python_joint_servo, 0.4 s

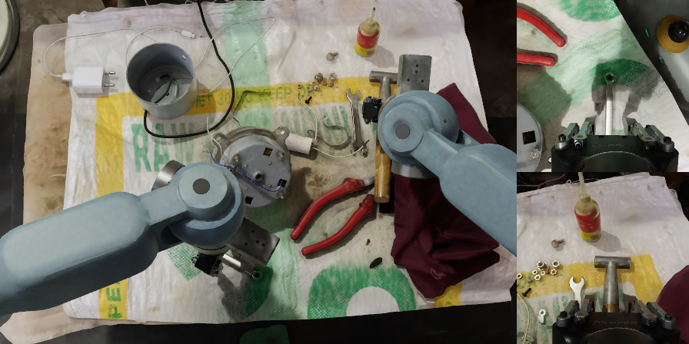R joints -23 51 -31 87 96 -29 55, 559 -212 20, 47 -5 -88, -10 -99 0, 39. L joints 19 -58 46 -102 38 38 80, 311 55 14, -2 -3 -100, -87 50 1, 38. Camera 121 5 1045, 30 -1 -95, -2 -100 0
right.servo_j([-0.403, 0.896, -0.543, 1.511, 1.683, -0.501, 0.962])
right.gripper.move(0.039)
left.servo_j([0.324, -1.018, 0.807, -1.781, 0.666, 0.655, 1.398])
left.gripper.move(0.038)

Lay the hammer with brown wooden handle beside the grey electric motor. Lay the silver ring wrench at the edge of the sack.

right.servo_j([-0.402, 0.895, -0.543, 1.512, 1.684, -0.501, 0.964])
right.gripper.move(0.033)
left.servo_j([0.325, -1.021, 0.808, -1.782, 0.667, 0.654, 1.398])
left.gripper.move(0.032)
